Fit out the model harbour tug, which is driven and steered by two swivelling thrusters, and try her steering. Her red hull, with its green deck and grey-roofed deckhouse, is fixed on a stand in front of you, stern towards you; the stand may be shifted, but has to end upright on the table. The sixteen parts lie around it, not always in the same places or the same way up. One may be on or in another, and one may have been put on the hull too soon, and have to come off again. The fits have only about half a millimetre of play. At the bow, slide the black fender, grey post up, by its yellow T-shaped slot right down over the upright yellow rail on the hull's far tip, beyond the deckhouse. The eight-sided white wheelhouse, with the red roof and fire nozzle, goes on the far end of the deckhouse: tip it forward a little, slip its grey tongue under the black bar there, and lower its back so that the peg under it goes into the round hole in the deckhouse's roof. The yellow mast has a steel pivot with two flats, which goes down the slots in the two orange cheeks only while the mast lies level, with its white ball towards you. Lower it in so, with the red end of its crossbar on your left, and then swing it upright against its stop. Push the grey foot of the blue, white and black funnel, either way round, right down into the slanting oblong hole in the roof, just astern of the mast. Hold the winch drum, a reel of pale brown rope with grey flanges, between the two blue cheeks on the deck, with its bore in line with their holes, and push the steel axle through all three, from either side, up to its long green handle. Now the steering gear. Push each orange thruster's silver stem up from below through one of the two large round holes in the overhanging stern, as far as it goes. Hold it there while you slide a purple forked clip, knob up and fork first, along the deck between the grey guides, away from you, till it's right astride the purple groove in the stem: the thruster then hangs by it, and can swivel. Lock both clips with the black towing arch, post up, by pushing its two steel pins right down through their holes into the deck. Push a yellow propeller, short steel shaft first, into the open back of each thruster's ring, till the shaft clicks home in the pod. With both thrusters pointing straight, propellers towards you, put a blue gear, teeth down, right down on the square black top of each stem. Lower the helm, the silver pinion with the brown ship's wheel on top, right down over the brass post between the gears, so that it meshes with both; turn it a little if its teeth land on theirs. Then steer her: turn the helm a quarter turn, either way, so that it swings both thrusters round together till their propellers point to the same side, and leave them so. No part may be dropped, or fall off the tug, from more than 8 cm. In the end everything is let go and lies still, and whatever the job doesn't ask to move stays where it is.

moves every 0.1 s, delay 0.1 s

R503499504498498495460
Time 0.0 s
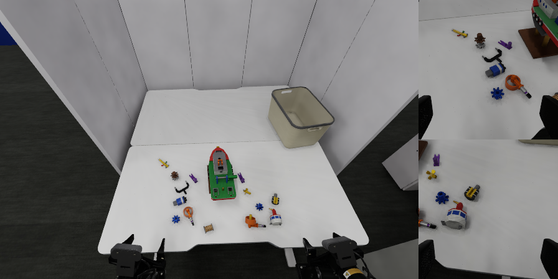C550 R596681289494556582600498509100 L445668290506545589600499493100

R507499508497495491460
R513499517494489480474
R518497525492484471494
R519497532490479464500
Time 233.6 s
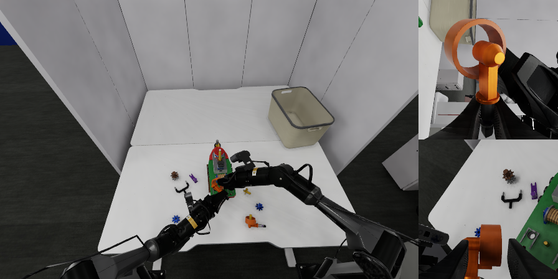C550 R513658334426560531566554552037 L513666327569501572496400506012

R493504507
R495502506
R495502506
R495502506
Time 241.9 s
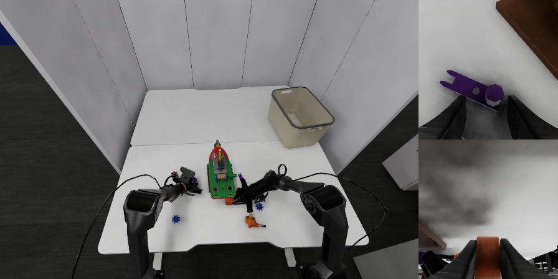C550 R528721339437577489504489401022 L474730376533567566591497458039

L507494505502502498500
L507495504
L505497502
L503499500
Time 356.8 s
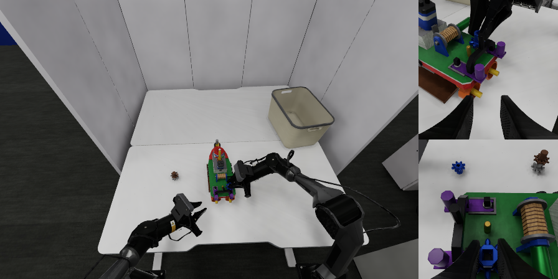C550 R521690348422563494496505600018 L492681324571540558564497423026

R498496499
R497496499
R498497499
R498497499
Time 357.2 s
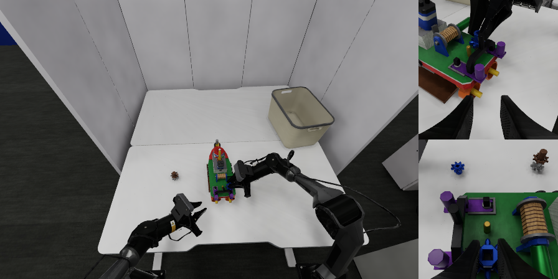C550 R521690348422563495498506600018 L492681324571540558564497423026

R498497499
R498497499
R498497499
R498498500
R499498500
R499498500
R499498500
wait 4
R500500501500500500514 L498505505502500505536
R501501501500500500512 L496510511504499510536
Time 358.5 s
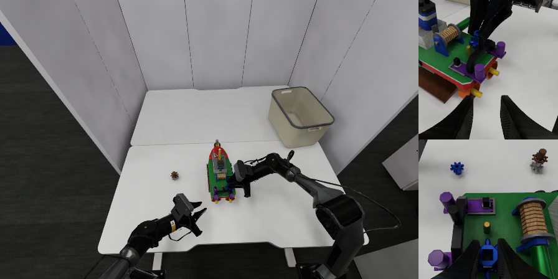C550 R521690348422563495498506600018 L492681324571540558564497423026

R501501501500500500510 L491523520508500522522
R504502502 L488532527510500532500
R508498503 L484538528510502539500
R510493503 L480541525509504543500
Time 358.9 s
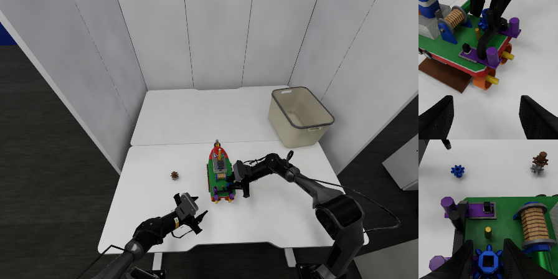C550 R520689348422562495498506600029 L490687328563549560562513423062

R517486505500502498500 L478541519507507545500
R523482505500503496500 L480534514507508542500
R521488505500502496500 L485524509503508533500
R532501512500510491500 L483523504500509534500
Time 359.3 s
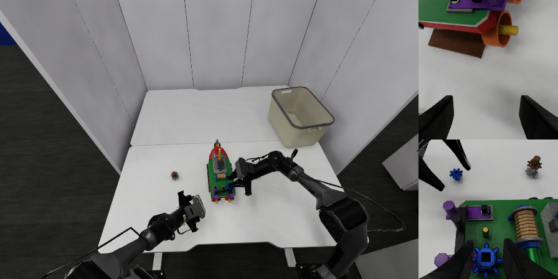C550 R522685348421562497500505600029 L485701333540568562543546422062

R543513519499518486500 L481526500497510537500
R562524530501529480500 L477527495495513542500
R574532539504537477500 L474525494495514544500
R583530541508540478500 L474520490493515544500
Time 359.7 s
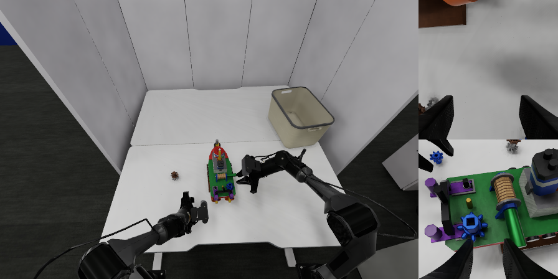C550 R534686353432572512520503598029 L480711333513581557508556418062

R587524542511541480500 L475516488492515544500
R588510540517541484500 L475511485489515544500
R588499539522540487500 L475507483488515543500
R580482533529536495500 L476502482487515541500
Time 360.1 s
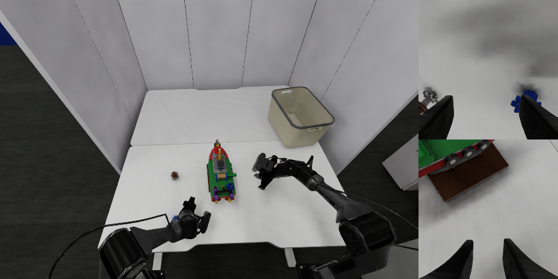C550 R559691363460579547559483579029 L472719328481585549469542415062

R571470529535531500500 L478498482486514540500
R546459514537519511500 L483496486489511532500
R524452501538509518500 L487496489491508524500
R494457479531494525500 L493497494495504514500
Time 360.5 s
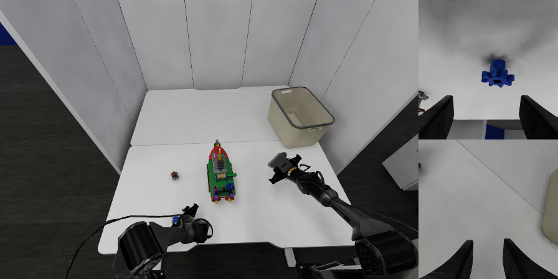C550 R577684369480560578580464548029 L466721322457580542447515417062

R474465463523484529500 L497498498497502508500
R457481446511476530500 L500498500499501504500
R450493436502471528500
R454503433494472524500
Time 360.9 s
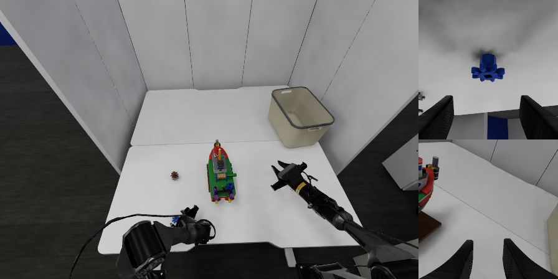C550 R572673359459525588585476547029 L464720321451577540443506418062

R458509432489473521500
R470511445488478514500
R479511458490484509500
R491509477494491504500
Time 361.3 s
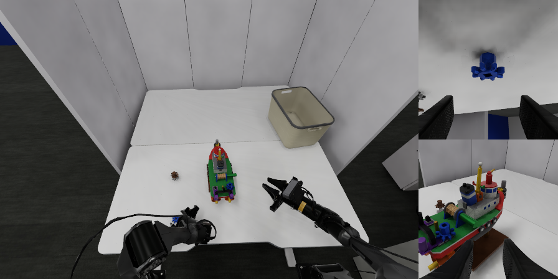C550 R558674339430515570571502571029 L464720321450576540443505418062

R498508489496496501500
R501506496
R502506498
R503506499
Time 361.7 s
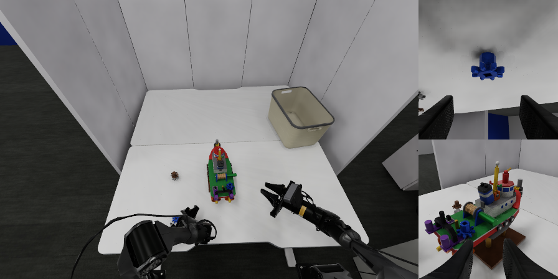C550 R555674334424515564565509575029 L464720321449576540442505418062

R503506499
R502505499
R501504499
R500502499
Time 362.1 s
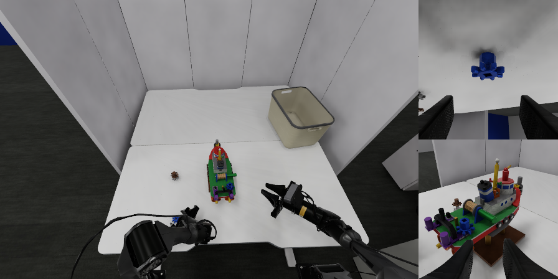C550 R556675334424516564565508575029 L464720321449576540442505418062

hold
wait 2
L497505502
L495510503
L493516505
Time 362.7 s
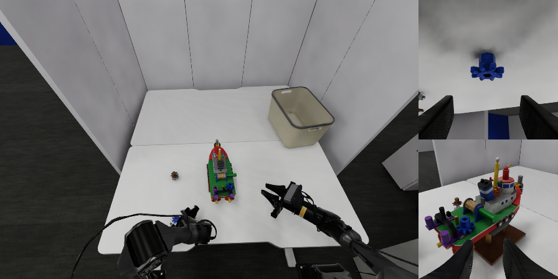C550 R556675334424516563565509575029 L464720320449576540442504418062

L492520506
L491519506
L493514504501501499500
L494512503
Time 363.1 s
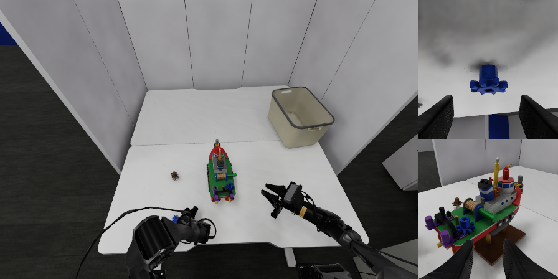C550 R556675334424516563565509575029 L463726322449576540442504418062

L494511502
L494511502
L494511502
L495509501
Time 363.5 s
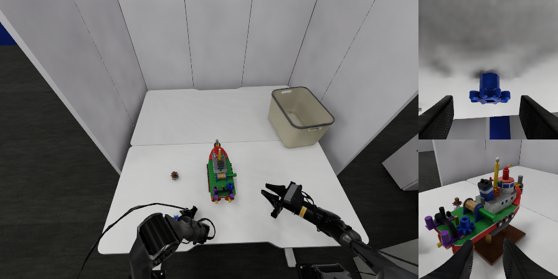C550 R556675334424516563565509575029 L462729323449576541442505419062

L495509501
L495509501
L495507500
L496505499
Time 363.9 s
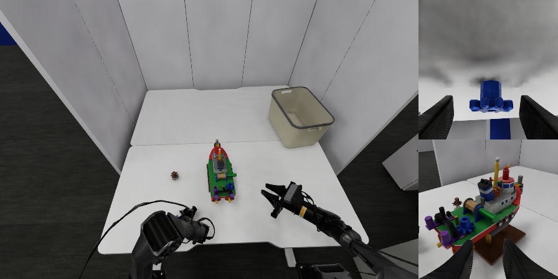C550 R556675334424516563565509575029 L461731324449576541442505419062

L496503499
L496503498
L496503498
L497503498
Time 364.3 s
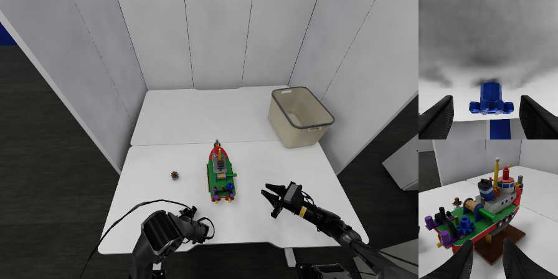C550 R556675334424516563565509575029 L461731324449576541442505419062

L498502499
hold
hold
L499500500500500500460
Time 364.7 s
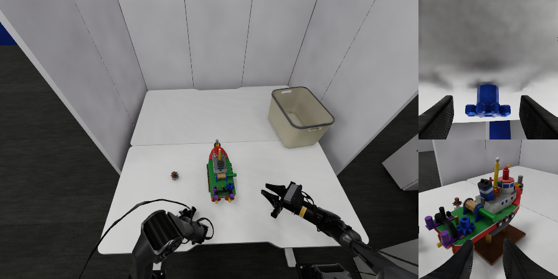C550 R556675334424516563565509575029 L460732324450576541442505419062

L500500500500500500460
L500500500500500500460
L500500500500500500465
L500500500500500500465
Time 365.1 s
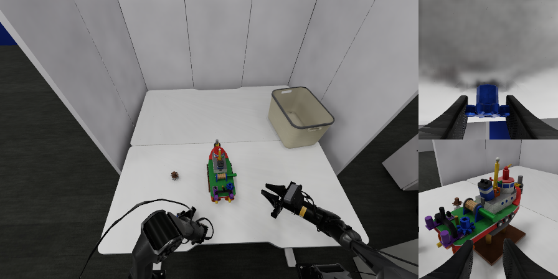C550 R556675334424516563565509575029 L460732324450576541442505419036

L500500500500500500465
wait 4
R505497509499505503505 L500494500
R509493518498510505505 L501487500
R521486534494521511500 L504478497498500497490
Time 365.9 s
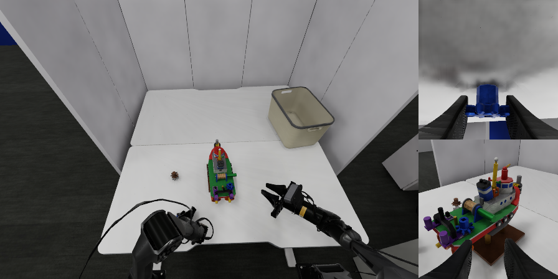C550 R556675335426516565567510574032 L460731324450576541441505419036

R530480546490530516500 L507470494496500494490
R537479549486535522500 L524474487491503483490
R540482546483536526500 L541481481487507474490
R536489536479534529500 L563486481487513463490
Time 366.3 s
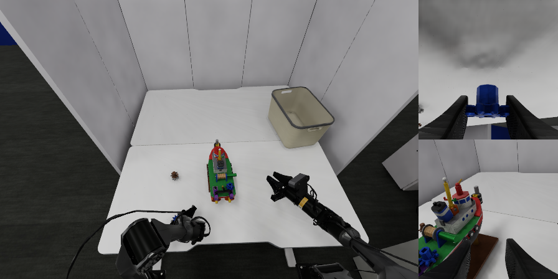C550 R564671345443514581581525552033 L463725322456581538441506420036

R531495529477531530500 L578487484490517457490
R522502518475528532500 L587482493498519453490
R515507511474525533500 L590477499504519452490
R503512502472521534500 L586465506511517451490
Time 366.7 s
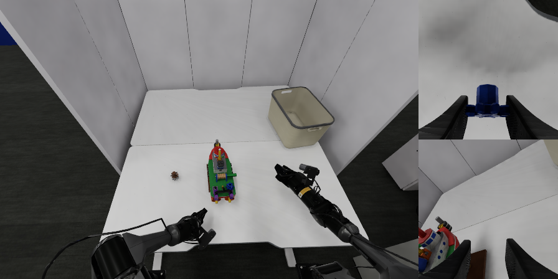C550 R574670354474525593577564505033 L487719315504595531434526430036

R494514496471517534500 L580455509516515452490
R480514489470513534500 L568438514521511453490
R470512483470510535500 L560426516524509454490
R460508477468508536500 L544414518528505456490
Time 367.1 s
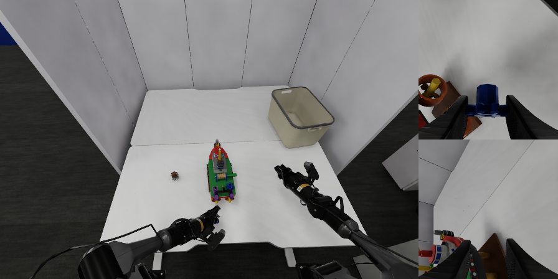C550 R571675351477546586545583467033 L511704316554574540447566447036

R454505472468505535500 L532407518530503457490
R446497466467500535500 L514404518532498461490
R439490461467497536500 L502403517532495463490
R436480456468494536500 L494420513527494471490
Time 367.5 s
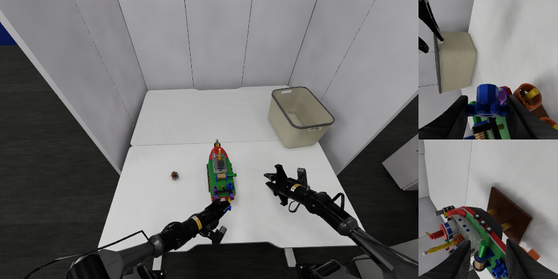C550 R556675341461563567510575435033 L520678320579531553480595474036

R435472453469492535500 L490436510521494478490
R439464452471489533500 L492460506513496486490
R443459452473488532500 L494475503507497492490
R457463461479489525500 L496483502504498495490
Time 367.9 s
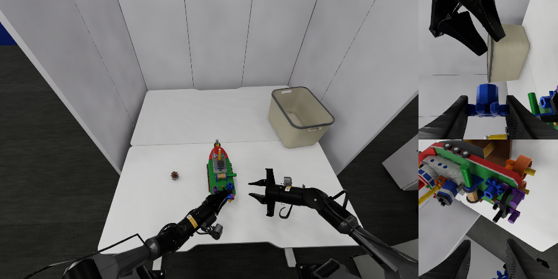C550 R537666326432561541492549413033 L518662322580504560501600493036

R469469470485491518500 L497487502503498496490
R483481484492495510500 L498488501503499496490
R491490493496497505500 L498487501503499496490
R496495499499499502500 L499489501502499496490
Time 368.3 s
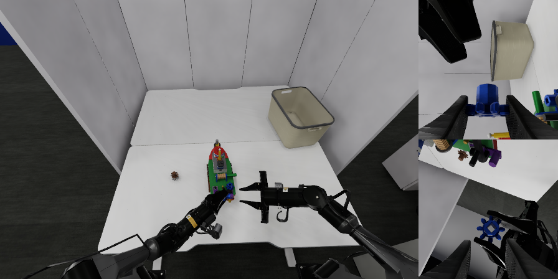C550 R528658317419553526492533406033 L517660322580502561502600494036

R497496500 L499492501
R498496501 L500495501
R498496501 L500497500
R498497501 L500498500
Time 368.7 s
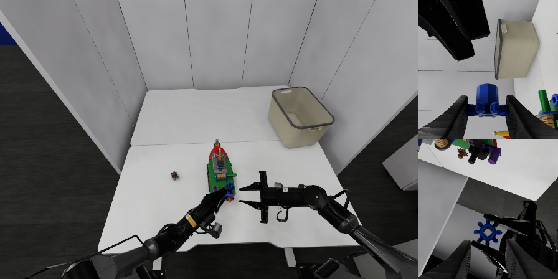C550 R528657318418552525491533406033 L516659323579499562505600496036

R498498500
hold
hold
hold
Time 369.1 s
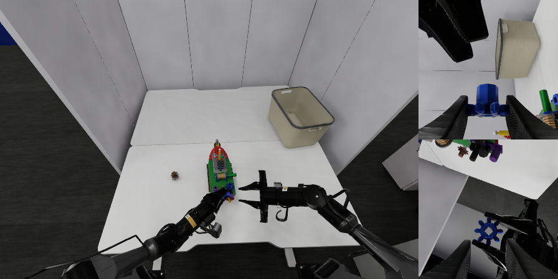C550 R527657318418552525491533406033 L516658323579499562505600496036

hold
R496502501
R492504502
R487507504500499500500
R485507506
R486507508
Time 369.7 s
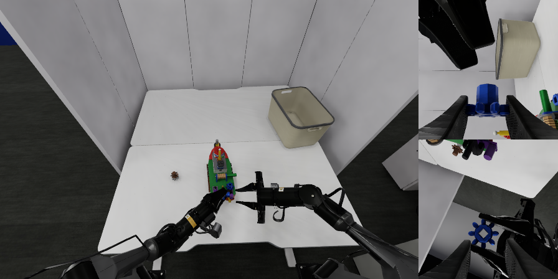C550 R525658317418552523493531405033 L516658323579499562505600496036

R491504506
R493503506
R494502505
R493503505
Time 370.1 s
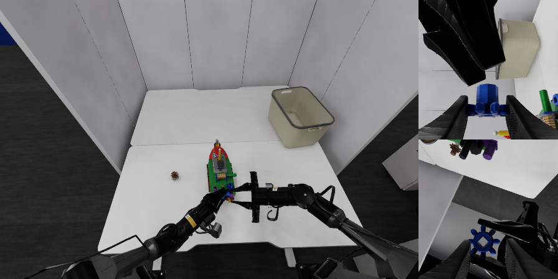C550 R521661318418552522494530405033 L516658323579499562505600496036

R493503506
R495502505
R495502505
R495502505
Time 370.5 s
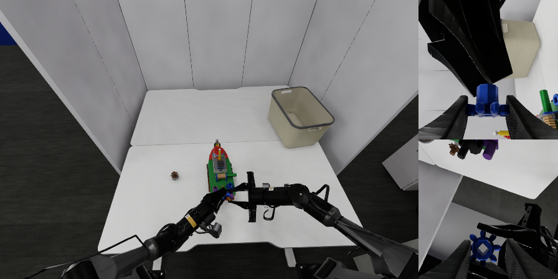C550 R518662319418552522494530405033 L516658323579499562505600496036

R496502505
R499500504
R500499503
R501499503
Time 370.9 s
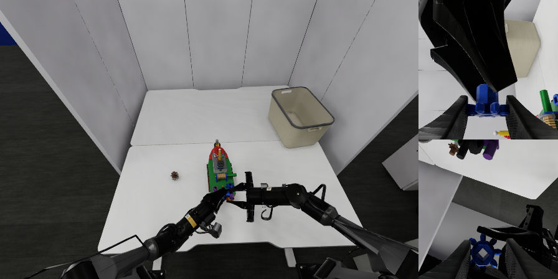C550 R517663319418552522494530405033 L516658323579499562505600496036

R501499503
R501499503
R501499502
hold
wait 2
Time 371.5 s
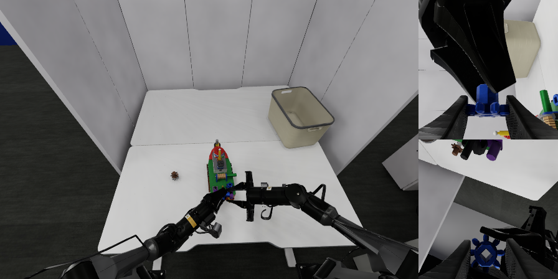C550 R517662320418552523493532405033 L516658323579499562505600496036

hold
R500500500500500500466
R500500500500500500467
R500500500500500500481
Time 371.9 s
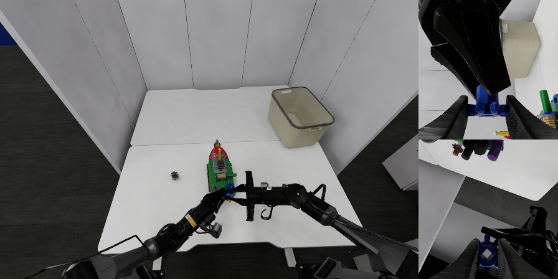C550 R517662320418552524493532405019 L516658323579499562505600496036

R500500499499499500483
R500500499499499500483
R500500499500500500483
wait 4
L500500500500500500516
L500500501500500500516
L500500500500500500514
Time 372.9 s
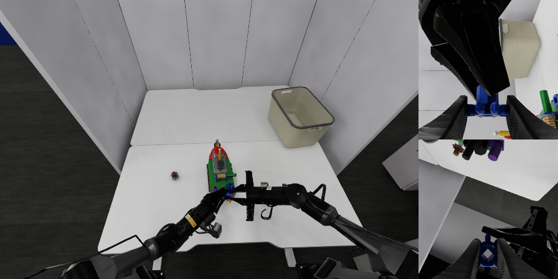C550 R517662320418552524493532406017 L516658323579498561505600496043

hold
R498502500504497498490 L496501496
R497503501508493495490 L492502493
R493506502518486489490 L482503486498500500500
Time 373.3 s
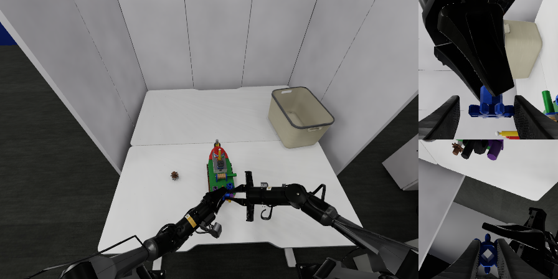C550 R517662320418552524494534406017 L516657322579497561506600497050

R490509504525480485490 L473507480495500500500
R489513506531476481490 L458511479487496497500
R490517508533474479490 L448513481479493494500
R490518509534473478490 L435522488473485491500
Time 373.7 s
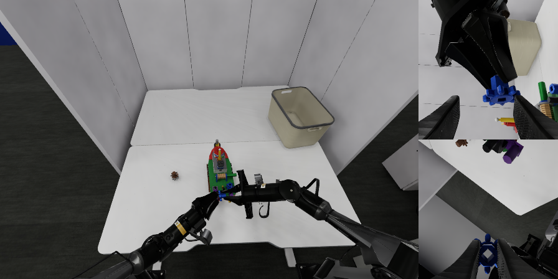C550 R514663320420556521515553416017 L508656317578497562509599494051

R490516509534471478490 L428532493469478491500
R491516511534471478490 L430535502468473487500
R492517513534470478490 L435534508467470483500
R493517515534470478490 L448531511467472477500
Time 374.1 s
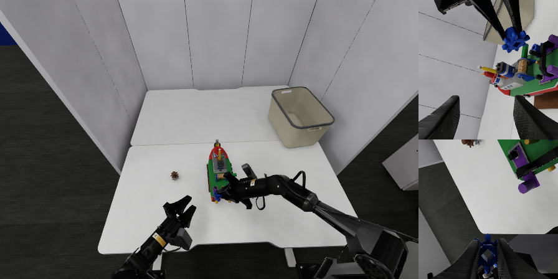C550 R512668324428566521551571451017 L486658316563505577527592472051

R494516517533470478490 L458531512467474474500
R495515519533470478490 L468529509467476470500
R495514520532470478490 L475525505468477467500
R495513522532470477490 L484523500468479465500
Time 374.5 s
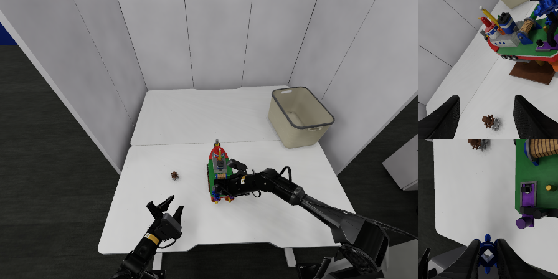C550 R509673330437574524577564503017 L468667322539520590565563457051

R495513524532469476490 L491524497468481463500
R496512526532469476490 L500520494469484461500
R496510527531470475490 L507517493470486459500
R497511525527474478490 L516508492472490457500
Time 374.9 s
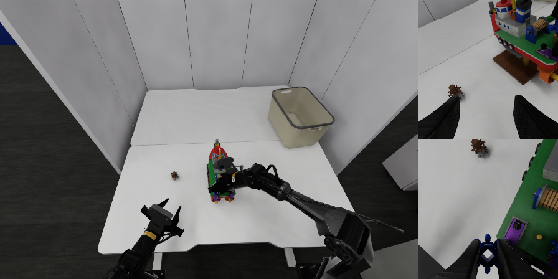C550 R507676338447579530580535549017 L463673322532533589591516461051

R497513522523478481490 L522501492474492456500
R498518516515486487490 L528491493478496456500
R498522510509491492490 L531482494482498456500
R498519508505496497490 L528481495487500465500
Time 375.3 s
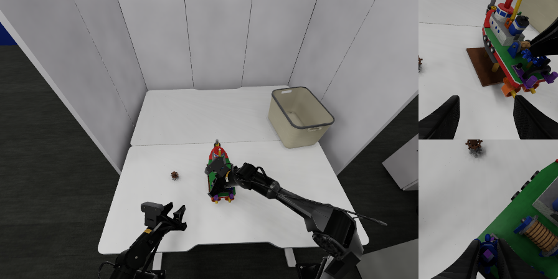C550 R506680343454581536571509570017 L466674321538538584591468473051

R500516506503499499490 L522483497491501473500
R500511505 L514492498494501485500
R500506504 L509498498495502492500
R500504504 L505502499497502497500
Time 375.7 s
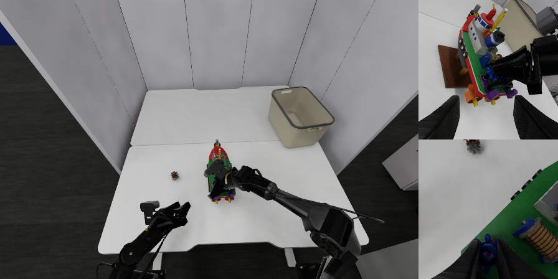C550 R506684344455581537569505572017 L472669320548531582575437480051

R500504504 L505503499497502499500
R500504503 L505503499498502500500
R500504503 L504504499498502500500
R500503503 L502503500
